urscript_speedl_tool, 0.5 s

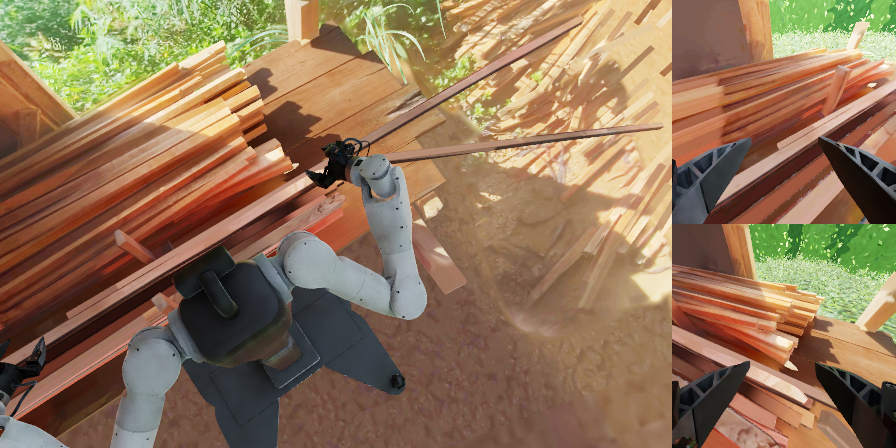R -52 1259 619, -68 57 46, 54 -3 84, 80. L -788 1253 107, -5 58 81, 100 1 5, 80. Camera 1563, 0 95 32, 100 0 0

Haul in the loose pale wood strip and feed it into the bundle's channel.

speedl(in_tool([-0.101, 0.105, -0.008, 0.23, -0.35, -0.34]), a=5) # right
rq_move(0) # right
speedl(in_tool([-0.041, 0.011, -0.034, 0.07, 0.01, -0.06]), a=5) # left
rq_move(0) # left
